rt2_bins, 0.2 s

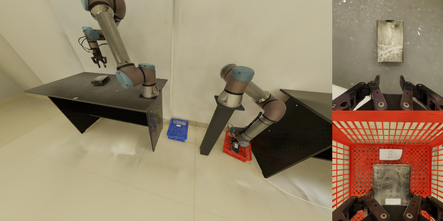R 162 -699 31, 0 1 -100, -35 -94 0, 78. L 242 923 856, 0 0 -100, -26 96 0, 55. Camera -665 20 1112, 76 17 -62, 21 -98 0

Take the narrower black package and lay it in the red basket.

0 128 128 129 128 128 128 145 128 128 128 128 128 128 94
